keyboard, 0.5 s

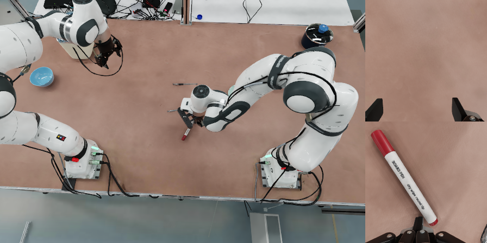R 76 1113 453, -1 100 2, -52 -2 85, 1. L -358 875 687, 0 100 0, 58 0 82, 89. Camera 1133, 0 93 38, 100 0 0

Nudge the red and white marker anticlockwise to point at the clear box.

R> s1 x1
